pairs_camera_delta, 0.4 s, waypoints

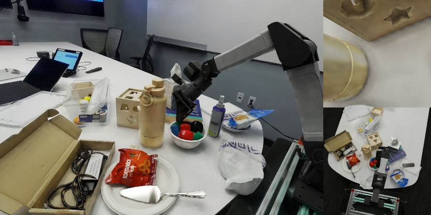R 78 50 717, -68 69 24, 37 4 93, 36. Camera 429, 7 -90 -44

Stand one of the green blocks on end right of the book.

position x=-1 y=+3 z=+1 rotation rx=+0.1 ry=-0.2 rz=+0.1 grip=+1
